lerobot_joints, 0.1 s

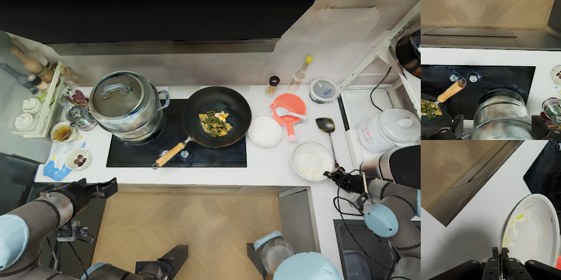R joints 25 -95 124 -108 -55 -19, 411 -486 136, 45 39 -80, 61 52 60, 6. L joints 71 -126 111 -102 -81 -14, 376 337 397, 48 1 -88, 3 100 2, 88. Camera 268 -17 1007, 35 2 -94, -3 -100 -4
{"right_j1.pos": 25.1, "right_j2.pos": -94.9, "right_j3.pos": 124.3, "right_j4.pos": -108.1, "right_j5.pos": -55.0, "right_j6.pos": -19.3, "right_grip.pos": 6, "left_j1.pos": 71.3, "left_j2.pos": -125.7, "left_j3.pos": 110.9, "left_j4.pos": -102.1, "left_j5.pos": -81.2, "left_j6.pos": -14.5, "left_grip.pos": 100}

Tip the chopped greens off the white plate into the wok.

{"right_j1.pos": 23.9, "right_j2.pos": -84.6, "right_j3.pos": 132.6, "right_j4.pos": -126.1, "right_j5.pos": -54.8, "right_j6.pos": -19.6, "right_grip.pos": 0, "left_j1.pos": 71.3, "left_j2.pos": -125.7, "left_j3.pos": 110.9, "left_j4.pos": -102.1, "left_j5.pos": -81.2, "left_j6.pos": -14.5, "left_grip.pos": 100}
